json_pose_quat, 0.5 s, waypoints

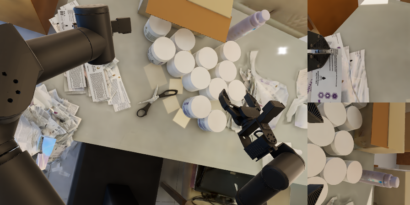R 481 -223 211, 80 11 -59, 14 -99 -1, 108. L 588 384 102, 47 23 -85, -76 -40 -52, 9. Camera 246 278 866, 15 -28 -95, 22 -93 30
{"right": {"position": [0.481, -0.223, 0.211], "rotation": [0.034, -0.889, -0.060, -0.452], "gripper": 0.108}, "left": {"position": [0.588, 0.384, 0.102], "rotation": [0.228, -0.823, 0.499, -0.146], "gripper": 0.009}}

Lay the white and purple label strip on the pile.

{"left": {"position": [0.610, 0.399, 0.060], "rotation": [0.225, -0.826, 0.498, -0.137], "gripper": 0.000}}
